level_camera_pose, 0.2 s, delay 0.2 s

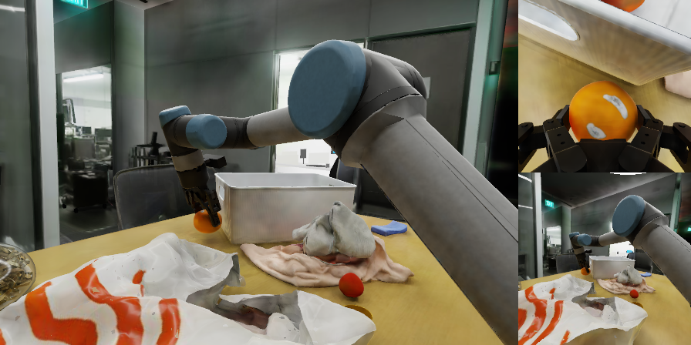R -129 238 871, 27 94 21, 65 -1 -76, 69. Camera 301, 1 12 99, 100 -4 0
R468559468527594521565499424069

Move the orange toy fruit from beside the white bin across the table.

R471539451527594521563500422030
